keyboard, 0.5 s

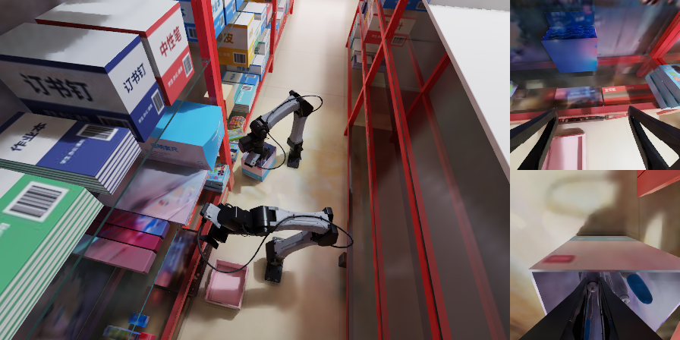R 18 1007 804, 1 100 1, -88 0 47, 18. L -175 813 351, -82 52 23, 28 2 96, 98. Camera 1130, 0 80 59, 100 0 0

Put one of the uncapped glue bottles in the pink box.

R> d9 r60 w6 k5 j9 x5 L> d22 f8 w47 k1 e7 l3
